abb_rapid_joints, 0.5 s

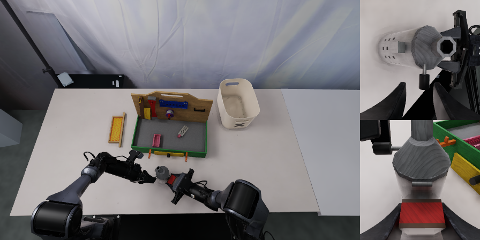R joints 61 109 -19 0 -57 2, 186 17 62, 46 75 -48, 85 -53 -1, 40. L joints -8 89 -35 -57 62 54, 181 110 120, -14 -71 -69, -37 -61 70, 33. Camera -7 -1 988, 48 -3 -88, -2 -100 2
T_ROB_R: MoveAbsJ [61.0,109.2,-18.6,0.4,-56.8,2.0], vmax, fine, tool0;
T_ROB_R: g_MoveTo 40.0;
T_ROB_L: MoveAbsJ [-7.7,88.8,-34.6,-56.5,62.1,53.6], vmax, fine, tool0;
T_ROB_L: g_MoveTo 32.7;

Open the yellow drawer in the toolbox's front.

T_ROB_R: MoveAbsJ [59.8,98.1,-19.2,1.1,-44.8,0.8], vmax, fine, tool0;
T_ROB_R: g_MoveTo 0.0;
T_ROB_L: MoveAbsJ [-0.6,84.9,-36.4,-51.3,58.7,52.2], vmax, fine, tool0;
T_ROB_L: g_MoveTo 33.8;
